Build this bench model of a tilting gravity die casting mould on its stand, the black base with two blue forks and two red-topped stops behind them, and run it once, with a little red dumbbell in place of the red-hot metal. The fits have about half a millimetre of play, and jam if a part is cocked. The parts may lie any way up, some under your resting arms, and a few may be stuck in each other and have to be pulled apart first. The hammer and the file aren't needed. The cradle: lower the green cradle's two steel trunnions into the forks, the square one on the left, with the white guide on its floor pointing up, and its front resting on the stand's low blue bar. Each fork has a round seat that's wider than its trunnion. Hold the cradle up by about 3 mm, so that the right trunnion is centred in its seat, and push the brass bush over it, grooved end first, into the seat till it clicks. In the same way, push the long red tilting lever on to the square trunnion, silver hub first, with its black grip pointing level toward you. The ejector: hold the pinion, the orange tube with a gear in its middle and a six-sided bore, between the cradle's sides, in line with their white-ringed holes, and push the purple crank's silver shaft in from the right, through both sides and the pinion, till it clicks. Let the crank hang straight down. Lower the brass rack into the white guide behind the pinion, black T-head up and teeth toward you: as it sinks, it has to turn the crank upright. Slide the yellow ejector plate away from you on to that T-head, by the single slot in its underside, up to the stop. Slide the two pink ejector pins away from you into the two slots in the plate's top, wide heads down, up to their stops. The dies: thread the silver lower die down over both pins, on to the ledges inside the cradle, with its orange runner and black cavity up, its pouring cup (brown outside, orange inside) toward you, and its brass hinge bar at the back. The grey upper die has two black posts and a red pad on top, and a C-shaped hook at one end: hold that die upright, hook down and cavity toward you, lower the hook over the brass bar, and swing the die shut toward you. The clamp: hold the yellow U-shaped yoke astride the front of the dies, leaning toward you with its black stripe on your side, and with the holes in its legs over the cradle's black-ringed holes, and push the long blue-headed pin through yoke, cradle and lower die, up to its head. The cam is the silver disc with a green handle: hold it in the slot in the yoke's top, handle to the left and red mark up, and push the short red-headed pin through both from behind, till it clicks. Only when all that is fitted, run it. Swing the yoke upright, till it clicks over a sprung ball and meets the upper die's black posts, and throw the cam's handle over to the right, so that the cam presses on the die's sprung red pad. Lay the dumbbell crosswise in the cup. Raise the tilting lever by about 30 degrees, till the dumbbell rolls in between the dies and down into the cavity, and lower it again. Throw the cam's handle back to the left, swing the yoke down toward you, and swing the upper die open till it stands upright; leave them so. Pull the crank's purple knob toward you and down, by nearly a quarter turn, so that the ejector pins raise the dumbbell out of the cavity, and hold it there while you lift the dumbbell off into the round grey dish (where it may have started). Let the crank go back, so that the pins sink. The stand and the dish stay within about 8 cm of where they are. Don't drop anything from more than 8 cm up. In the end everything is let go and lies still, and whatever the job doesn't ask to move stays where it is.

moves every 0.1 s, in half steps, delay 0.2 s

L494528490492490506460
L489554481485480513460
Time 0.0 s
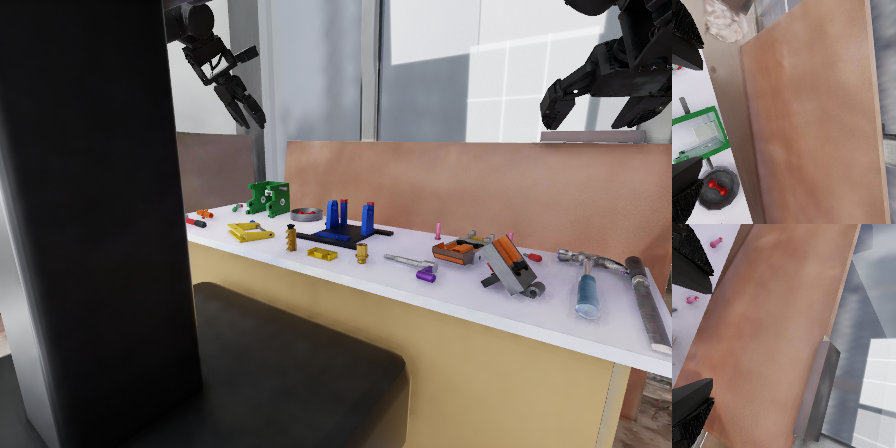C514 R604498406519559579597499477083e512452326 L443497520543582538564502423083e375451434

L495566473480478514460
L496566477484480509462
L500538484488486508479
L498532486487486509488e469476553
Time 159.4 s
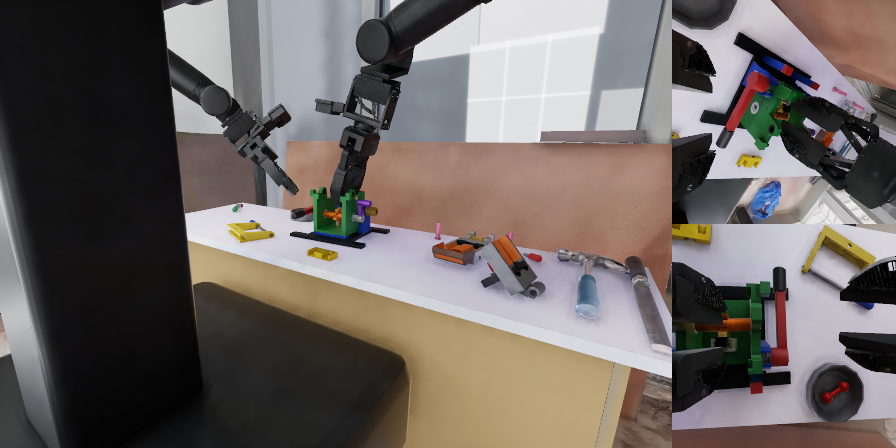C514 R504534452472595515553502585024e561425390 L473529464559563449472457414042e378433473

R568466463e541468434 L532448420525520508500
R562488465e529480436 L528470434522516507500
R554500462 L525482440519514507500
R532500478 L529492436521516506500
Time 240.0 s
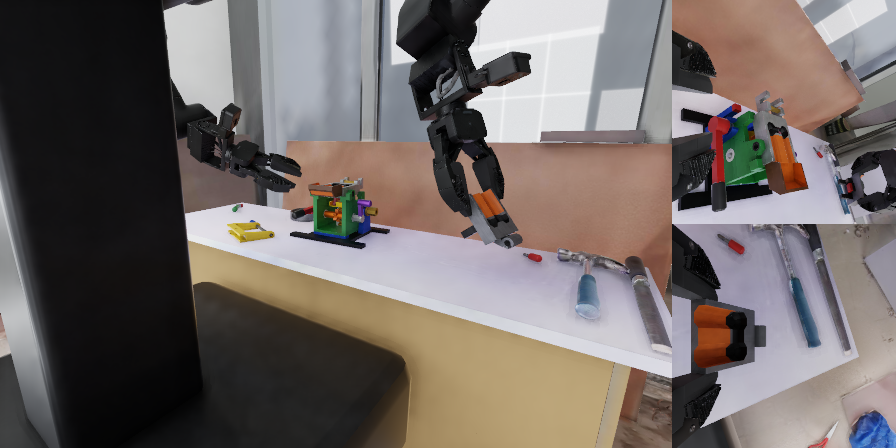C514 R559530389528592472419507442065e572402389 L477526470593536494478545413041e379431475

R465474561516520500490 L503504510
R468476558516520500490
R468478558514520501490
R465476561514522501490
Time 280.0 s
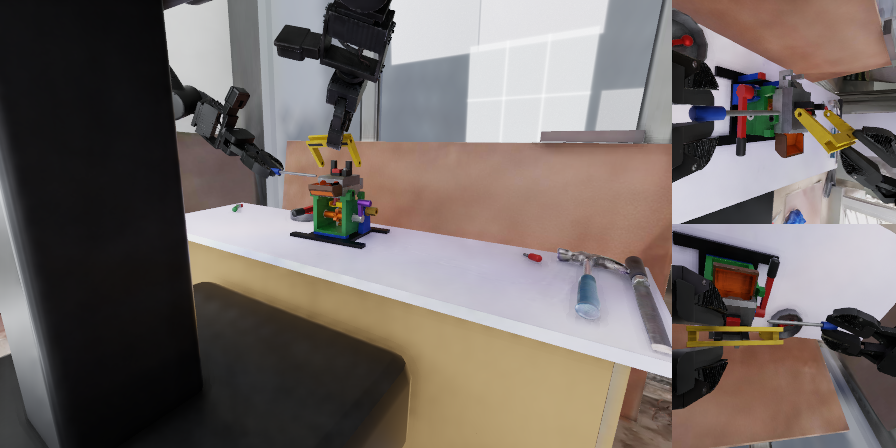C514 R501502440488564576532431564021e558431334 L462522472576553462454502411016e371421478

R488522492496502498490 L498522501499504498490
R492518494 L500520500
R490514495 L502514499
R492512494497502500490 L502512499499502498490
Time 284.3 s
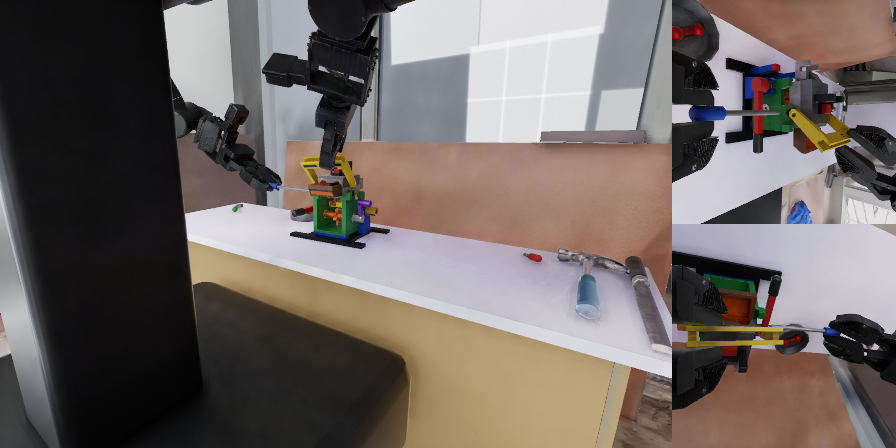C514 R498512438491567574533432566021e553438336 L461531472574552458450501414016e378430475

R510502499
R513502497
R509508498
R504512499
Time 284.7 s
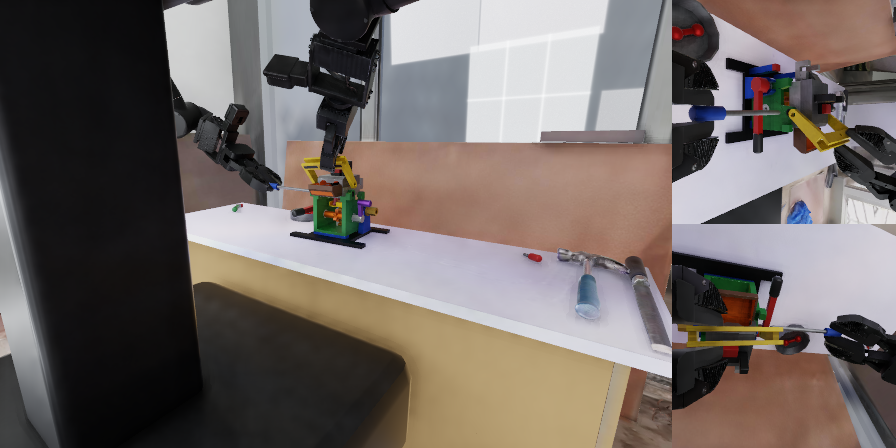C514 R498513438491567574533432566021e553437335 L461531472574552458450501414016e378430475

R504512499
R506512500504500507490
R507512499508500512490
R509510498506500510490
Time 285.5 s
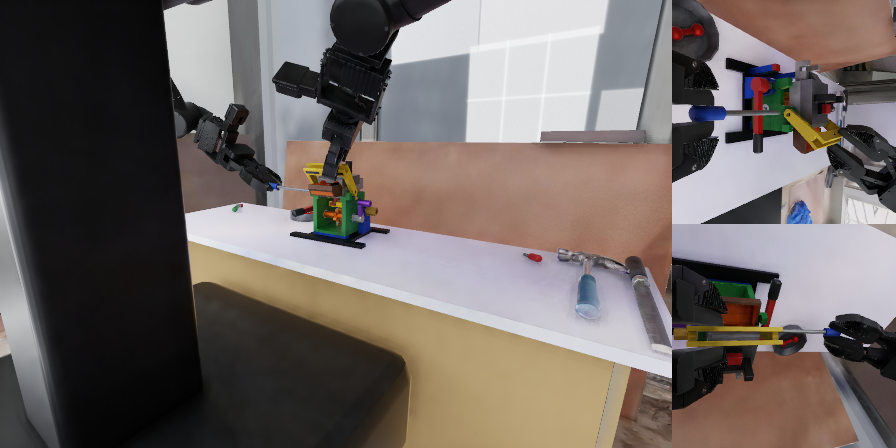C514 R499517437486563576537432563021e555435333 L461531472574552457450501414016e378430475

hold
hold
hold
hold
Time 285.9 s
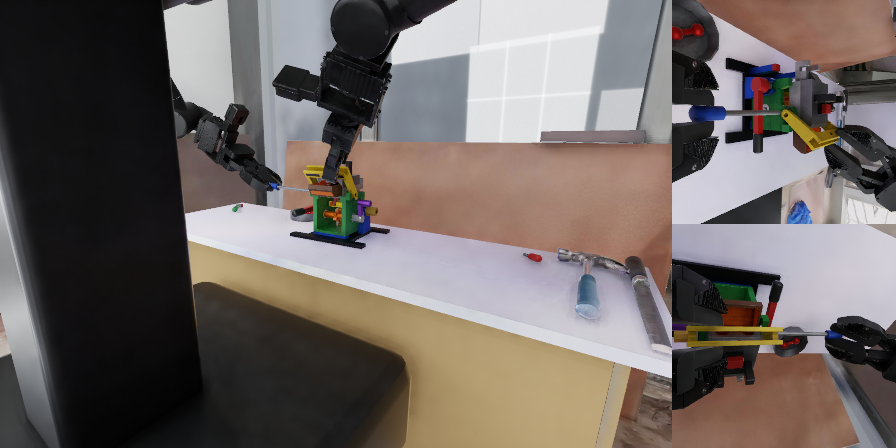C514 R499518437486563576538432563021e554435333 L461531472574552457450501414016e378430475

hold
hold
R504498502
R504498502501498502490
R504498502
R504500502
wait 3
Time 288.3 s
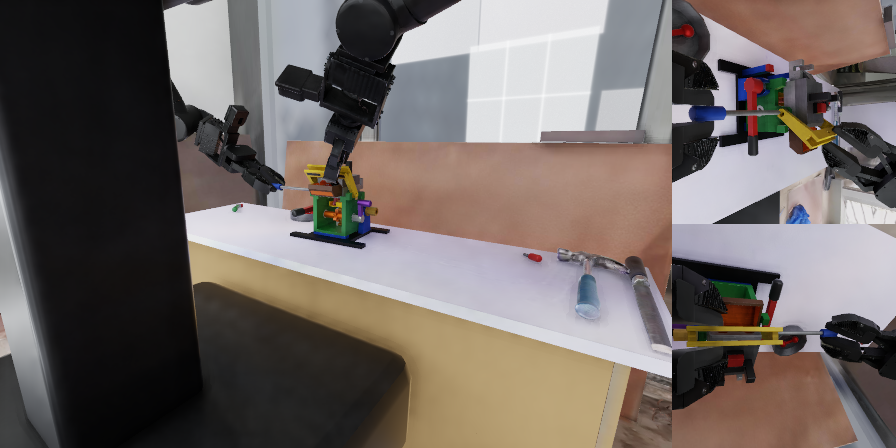C514 R499518437485563576538432563021e555434333 L463531470576550459450505414016e379432474

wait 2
L502500496
L506500495
L507500496
L506500495
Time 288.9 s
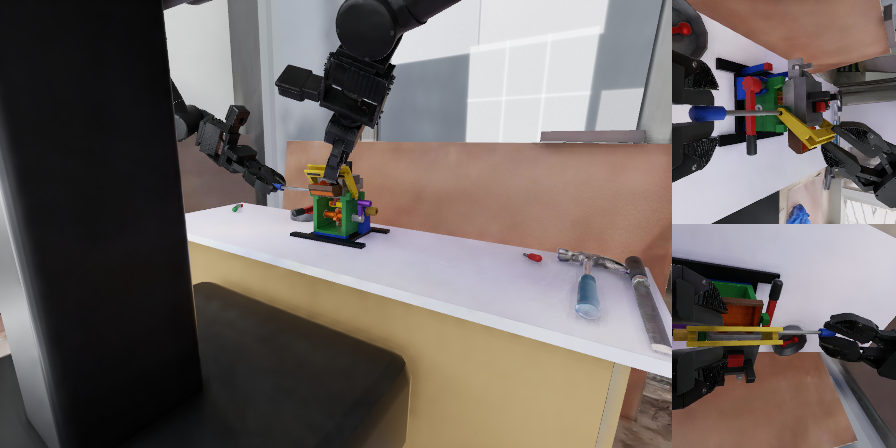C514 R499518437485563576538432563021e555434333 L464531470576550458449505414016e379432475

L509500495502500499490
L507500496
L509500495
L510500494
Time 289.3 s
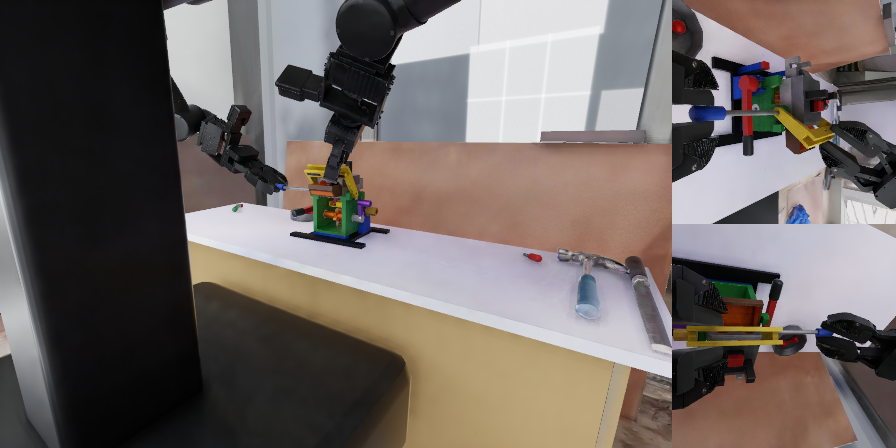C514 R499518437485563576538432563021e555434333 L465531469576550458449506414016e379432475

L509500495
L509500495503500500490
L512500492
L509500495
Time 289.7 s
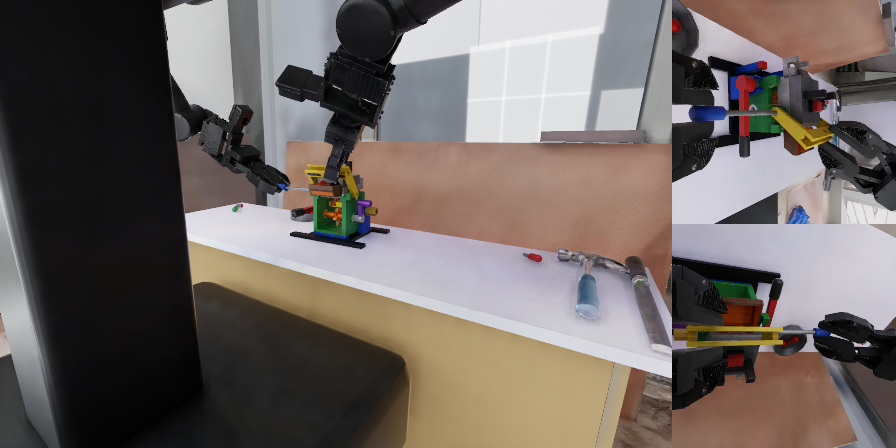C514 R500518437485563577537432563021e555434333 L467531468576550459450506414016e380432475

L506500495
L508500494
L510500494
L506500495
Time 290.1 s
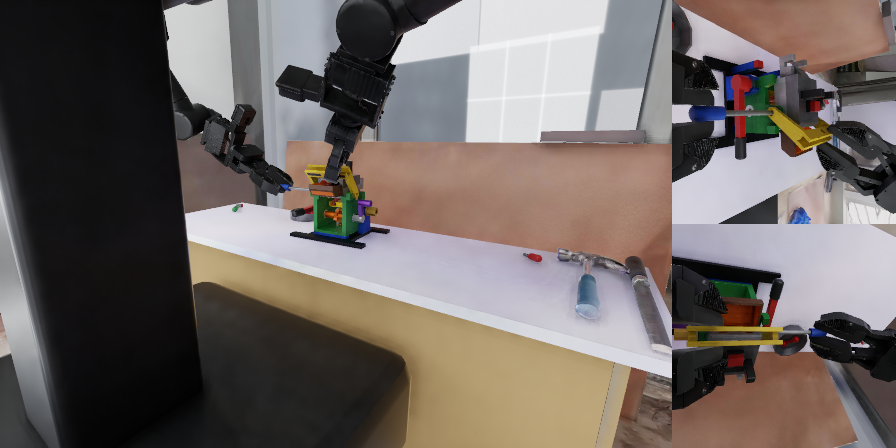C514 R500518437485563577537432563021e555434333 L469531467576550459450507414016e380432475

L508500494
L508500494
L510500494
L509500495
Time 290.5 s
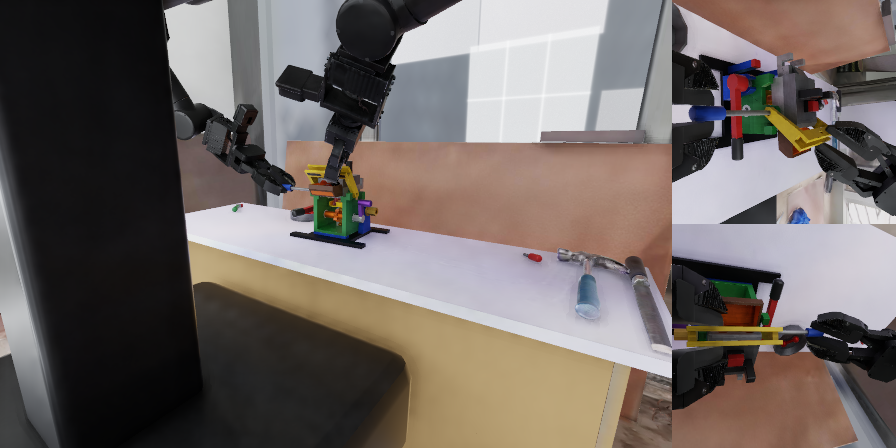C514 R500518437485563577537432563021e555434333 L470531466576550459450507414016e380432475

L508500494
L508500494
L510500494
L509500495
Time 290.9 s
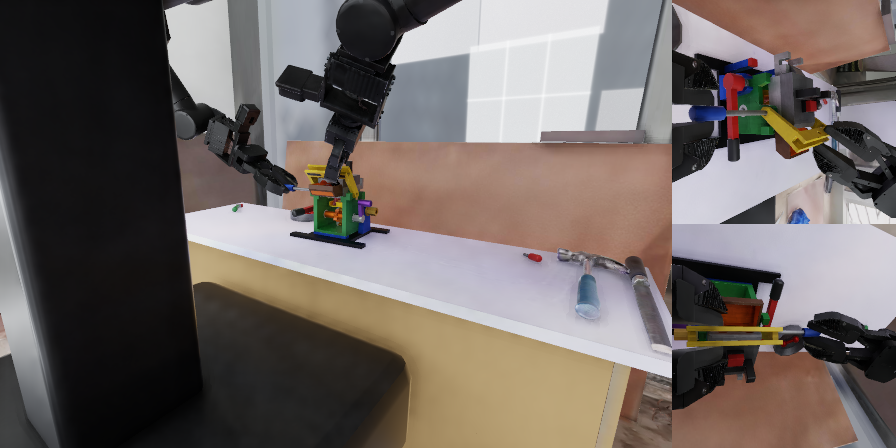C514 R500518437485563577537432563021e555434333 L472531465576550459450507414016e380432475

L508500494
L509500492
L512500492
L509500495
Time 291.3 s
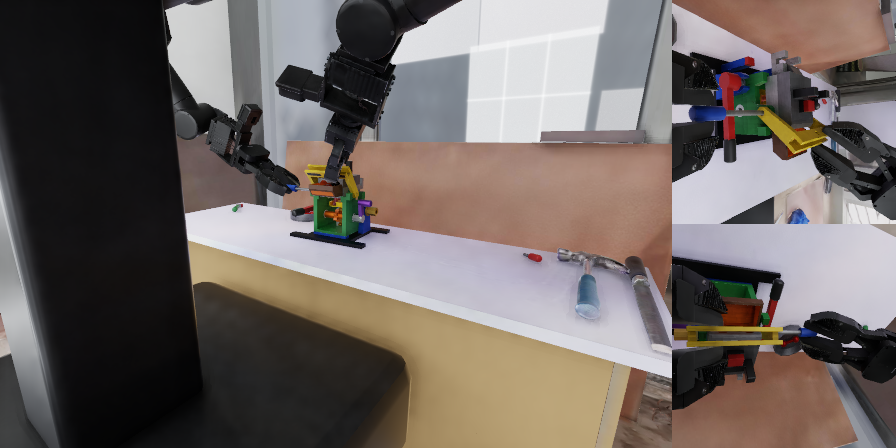C514 R500518437485563577537432563021e555434333 L474531464576550459450507414016e381432475

L506500495
L508500494
L512500492
L509500495
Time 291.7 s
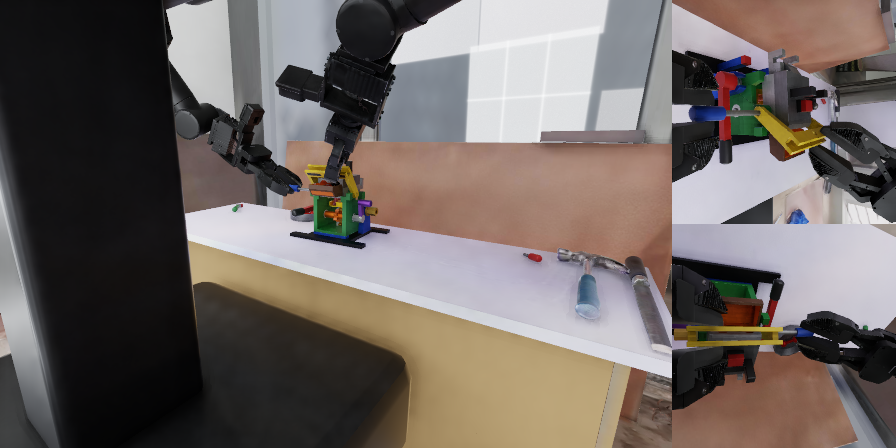C514 R500518437485563577537432563021e555434333 L475531463576550459450507414016e381432475

L508500494
L509500492
L512500492
L508500494
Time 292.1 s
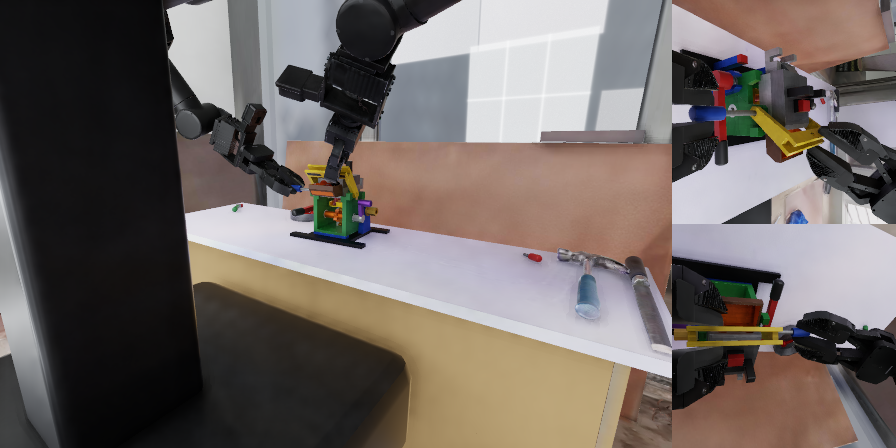C514 R500518437485563577537432563021e555434333 L477531462576550459450507414016e382433476

L506500495
L509500495
L512500492
L508500494
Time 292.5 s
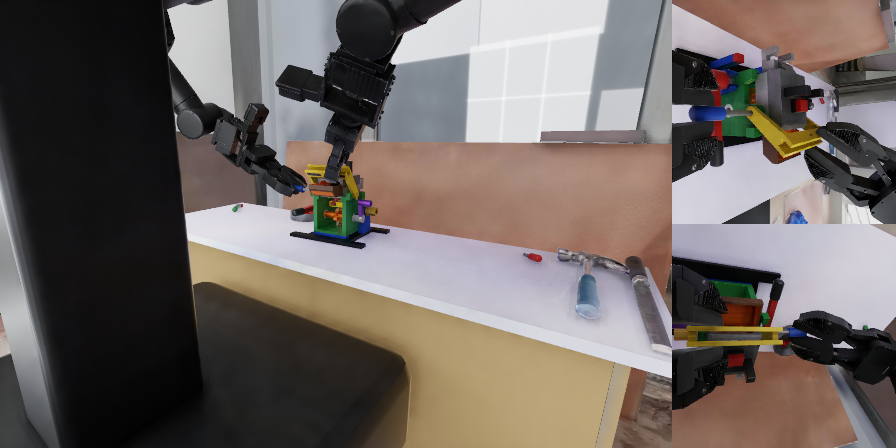C514 R500518437485563577537432563021e555434333 L478531461576550459450507414016e382433476

L508500494
L510500494
L512500492
L506500495
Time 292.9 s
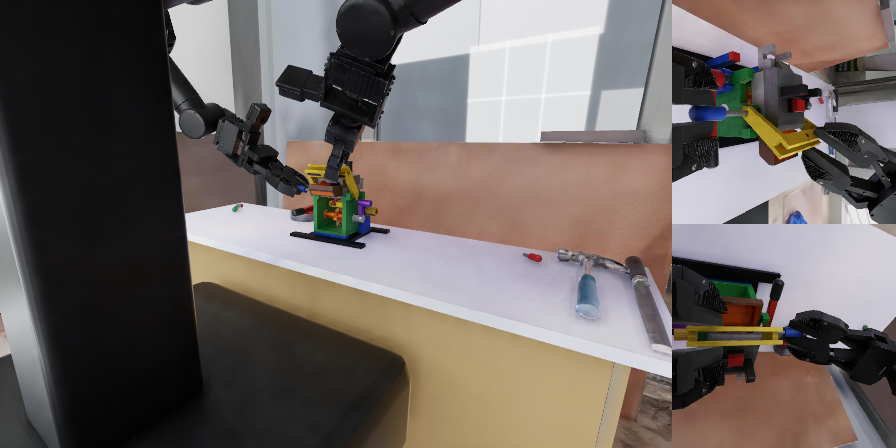C514 R500518437485563577537432563021e555434333 L480531460576550459450507414016e383433476

hold
hold
hold
hold
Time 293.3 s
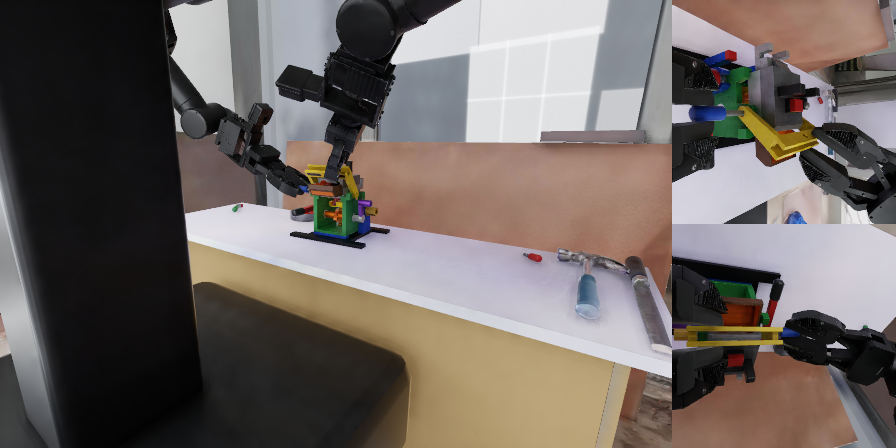C514 R500518437485563577537432563021e555434333 L481531459576550459450507414016e383433476

L506500495
L513500491
L517500489
L515500490
L513500491
L512500492
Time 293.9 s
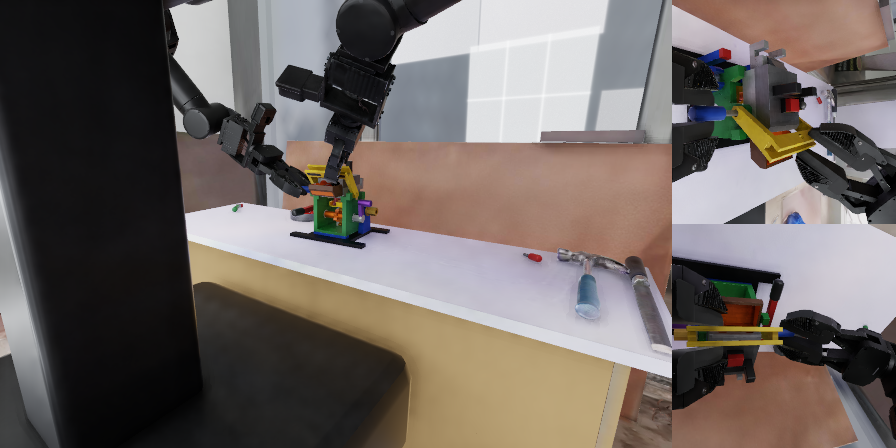C514 R500518437485563577537432563021e555434333 L483531458576550459450507414016e384434476

L510500494
L510502494
L510502494502498499490
L512500492
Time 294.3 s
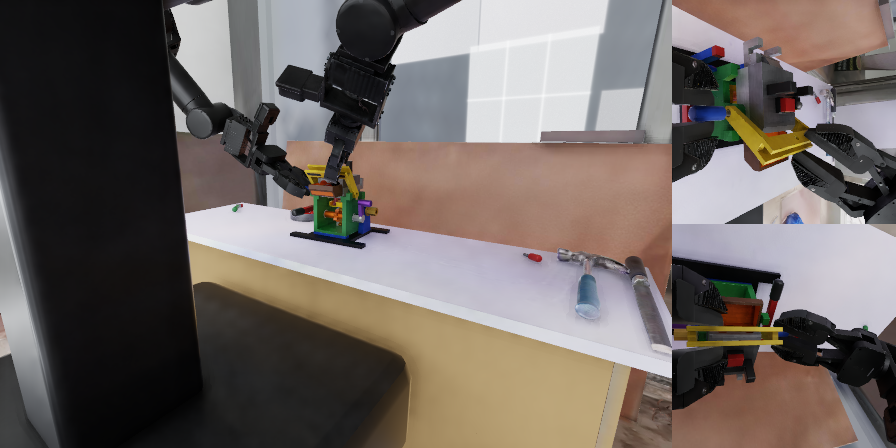C514 R500518437485563577537432563021e555434333 L486531457576550459450507414016e385434476

L506500495
L503500497
hold
hold
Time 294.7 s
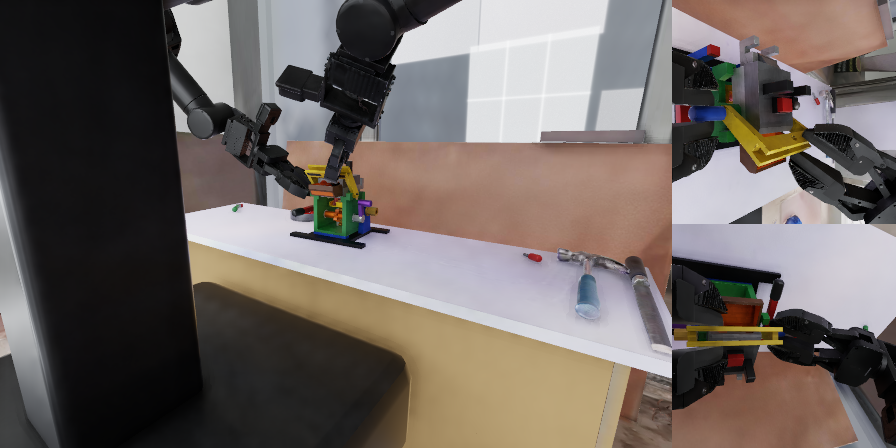C514 R500518437485563577537432563021e555434333 L487531456577550460450508414016e386435476

hold
R500500500500500500515 L502500499500500500515
R500500500500500500515 L502500499500500500515
R500500500500500500513 L499500498500500500512
R503500500500502500506 L497502503500500500505
L497502503
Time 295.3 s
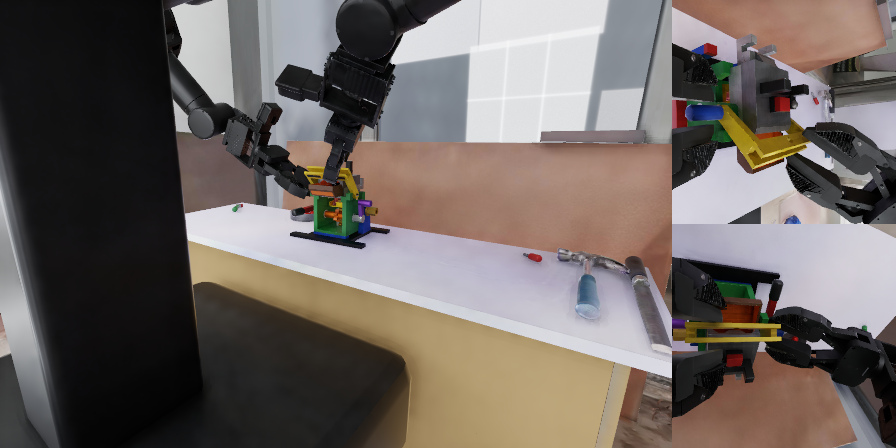C514 R499517437485563577538432563031e555434333 L488531455577550460450508414026e386435475

R504500502 L497502503
R504498505 L497500503
R504498505 L497500503
R510480481 L481490511
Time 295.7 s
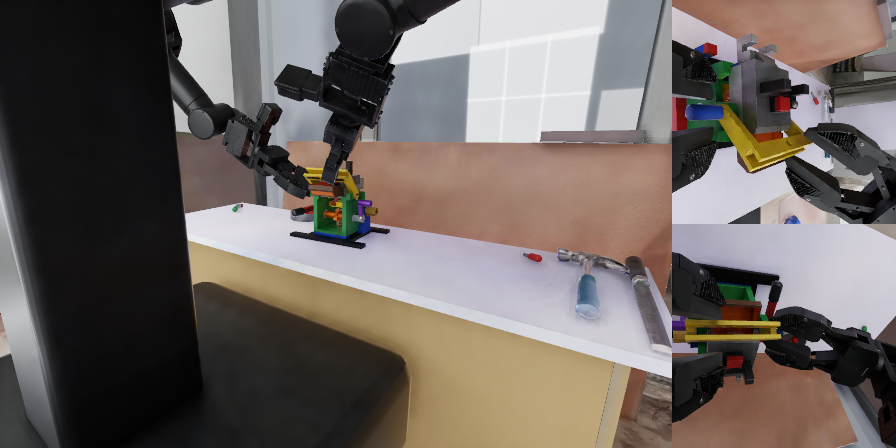C514 R499518437485563576538432563035e555433332 L488531455577550460450508414029e385435475

R515462459 L464478520
R517454446 L455474528
R507470465 L472482519
R528488471495508504500 L472478519
R555496469491514508500 L464466520
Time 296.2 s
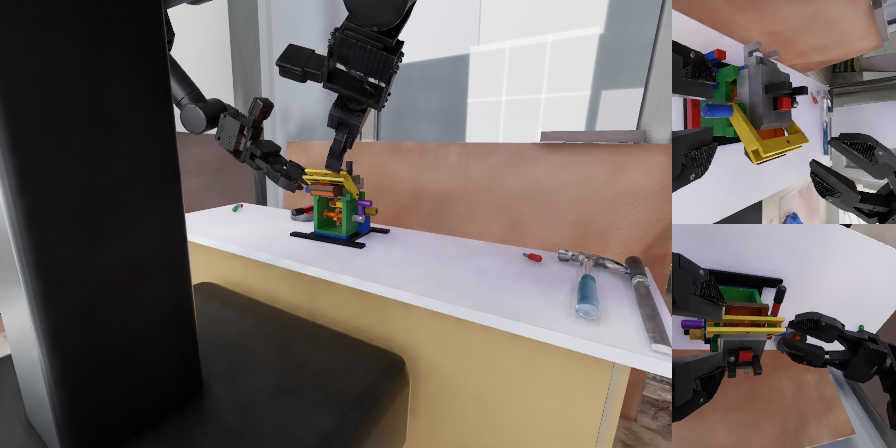C514 R501511429485563577538432563035e558426327 L482528458577550460450508414029e381431476

R563494472492514506500 L460466527
R562502484494516508500 L477482517
R566518486492520509500 L494494508
R576524488491520508500
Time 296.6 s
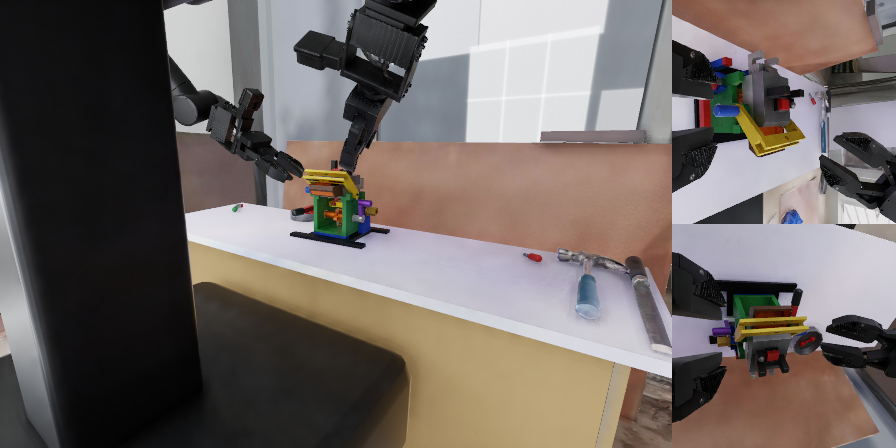C514 R510510422488567574548439563035e562418323 L476522461577550460450508414029e376426477

R550514494494512502500
R553514494494512502500
R561522488489518509500
R581524487490520506500
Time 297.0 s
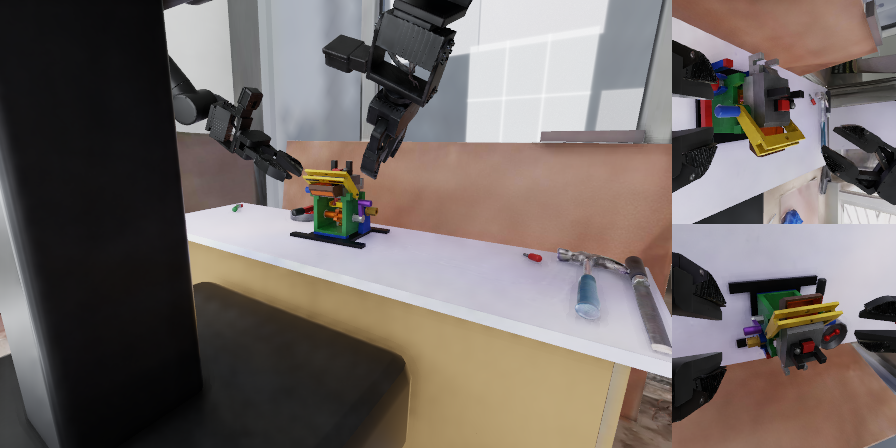C514 R520514419492570570559447560035e564412322 L475522462577550460450508414029e375425477

R554512499497512503500
R556514497497512503500
R563520491491518508500
R582524485490520506500
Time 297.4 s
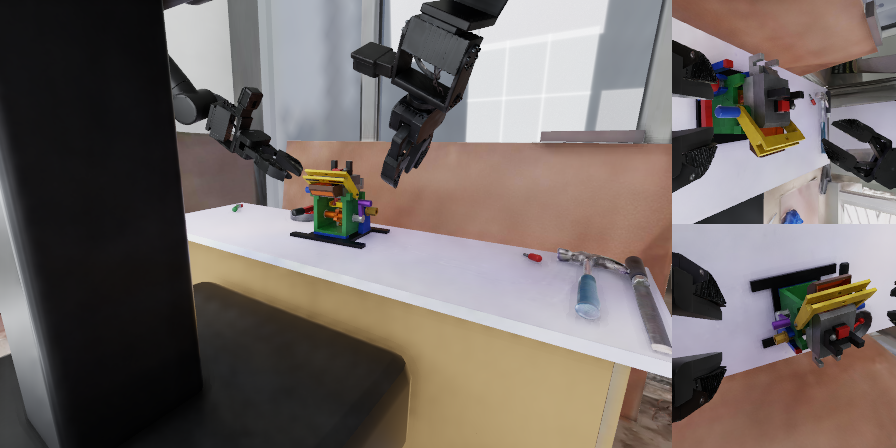C514 R531518417495574567569455556035e565409322 L475522462577550460450508414029e375425477

R553512497495510504500
R554514493494512502500
R563518491491518508500
R581524487489520509500
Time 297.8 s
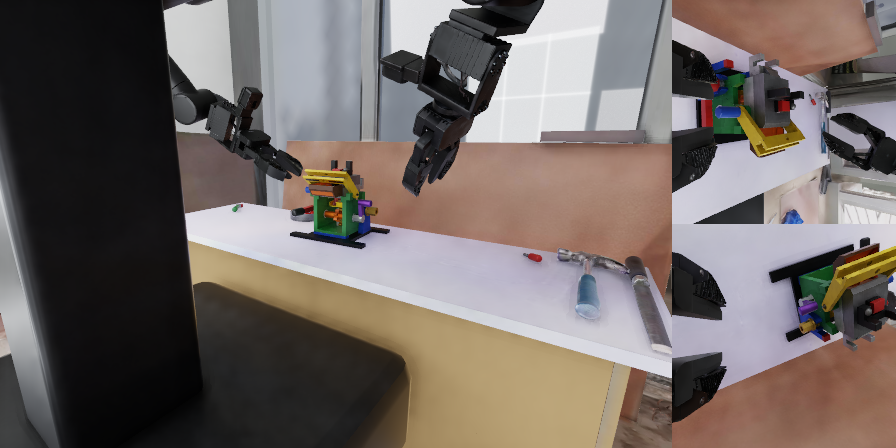C514 R541523414497578562578463551035e566407323 L475522462577550460450508414029e375425477

R556512495495512504500
R556514495494512502500
R562520489491516508500
R580522489491520508500
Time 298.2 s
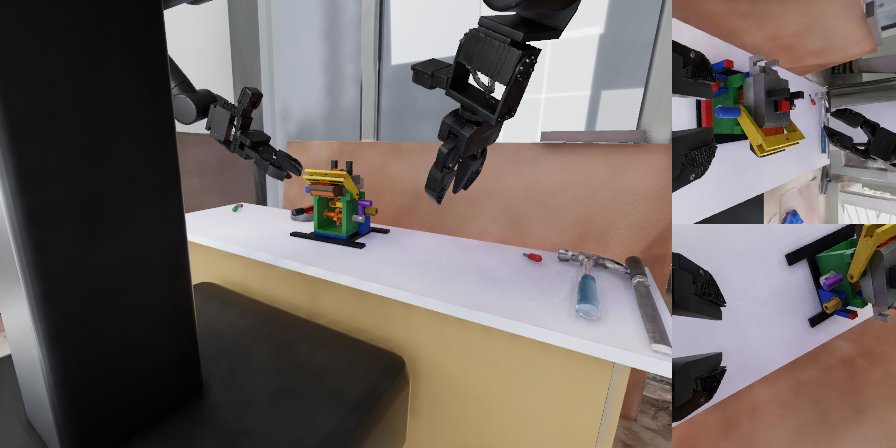C514 R552527411498582557585471544035e567405323 L475522462577550460450508414029e375425477

R551512496495512504500
R551512496494512502500
R560520491492518509500
R579524488489520509500
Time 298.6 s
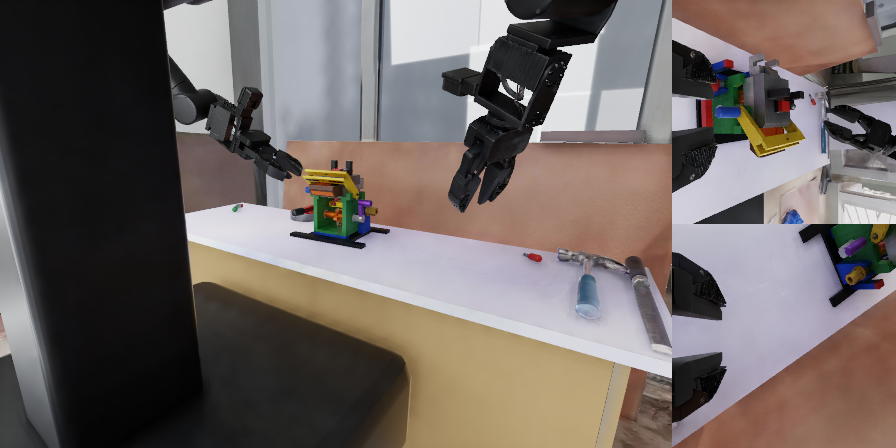C514 R562531408499585552591479535035e567406324 L475522462577550460450508414029e375425477

R554514496494512502500
R554512496494512502500
R562520489491518508500
R576520488490520506500
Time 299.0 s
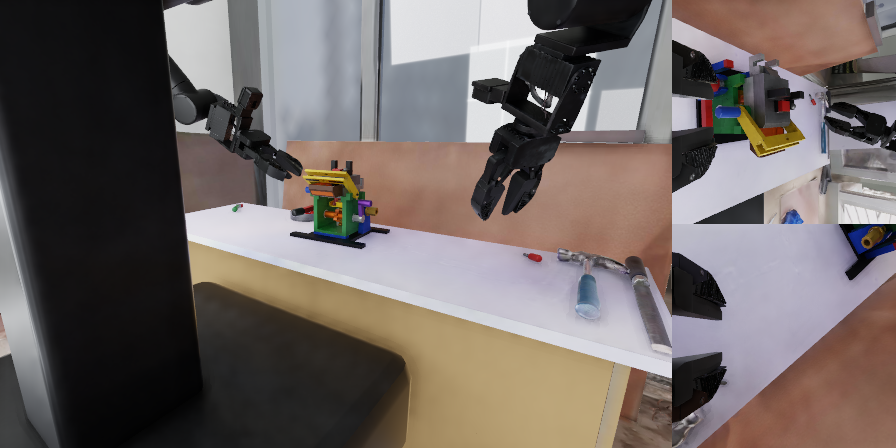C514 R573535406499588547596487526035e568408325 L475522462577550460450508414029e375425477

R553512494494514505500
R544510496495510504500
R542512493495510504500
R542510493494510502500
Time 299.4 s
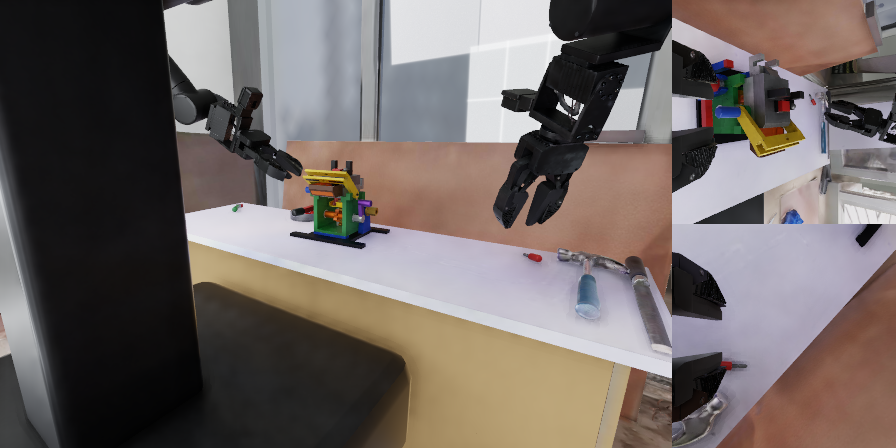C514 R583539403498591541599495516035e568411328 L475522462577550460450508414029e375425477

R535508494494510502500
R528504499497508503500
R524504501
R521502500498504501500
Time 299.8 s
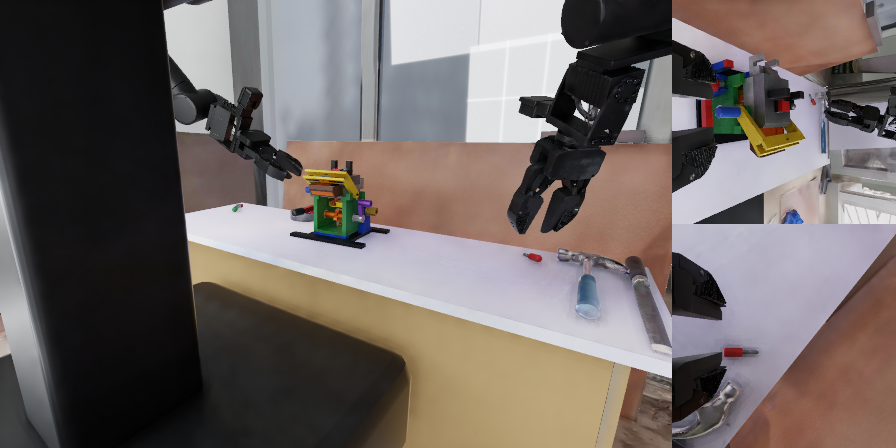C514 R588541401498592538599498510035e567413329 L475522462577550460450508414029e375425477

R518502500
R518502500498504501500
R516502500498506501500
R517500501
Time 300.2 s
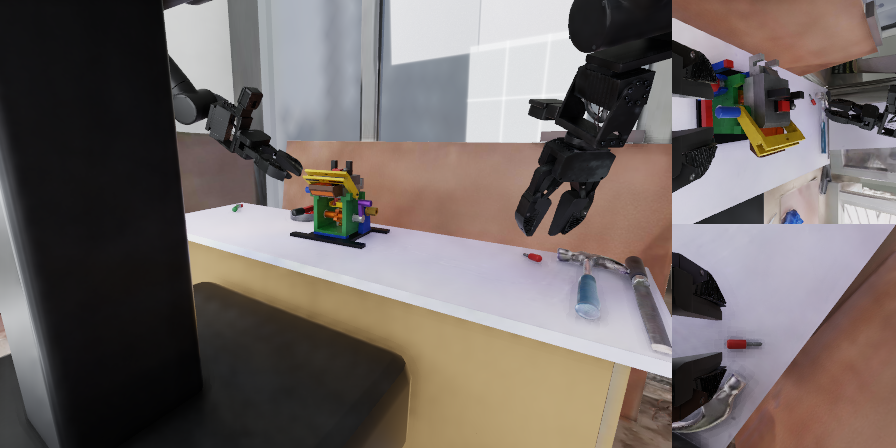C514 R591542401497593537600500508035e567415331 L475522462577550460450508414029e375425477

R514500501
R510500502
R505498503
R504498505
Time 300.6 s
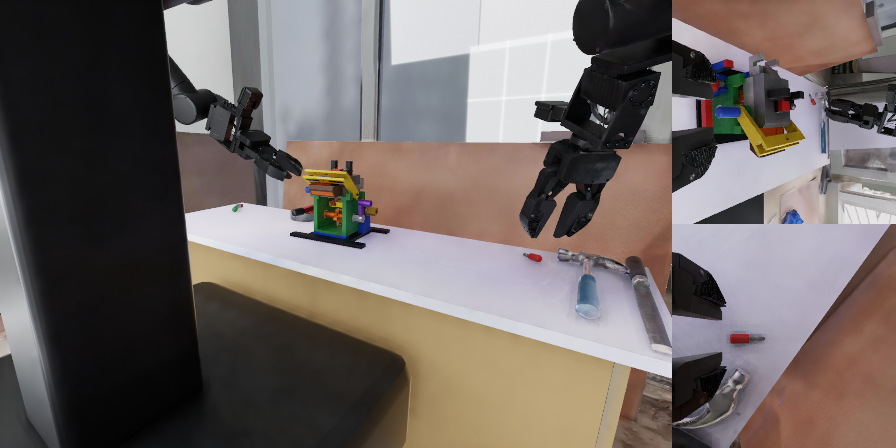C514 R593542400497593536600501506035e567415331 L475522462577550460450508414029e375425477

R504498505
R504498505
R504498505
R504498505
R505498503
R504498502
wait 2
